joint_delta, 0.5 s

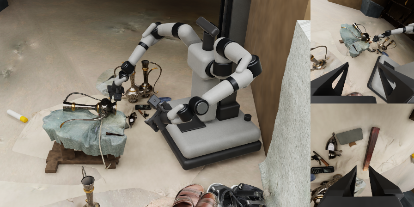R joints -52 66 -75 -96 -1 29 -36, 429 -348 180, 23 -9 -97, 96 -12 24, 32. L joints -94 84 -95 -88 82 8 -69, 392 297 500, 35 -83 -43, -80 -50 33, 77. Camera 781 1444 1393, -27 -78 -56, -94 33 0

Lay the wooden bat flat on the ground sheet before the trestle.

R579449572622510453554501 L500500500500500500500501
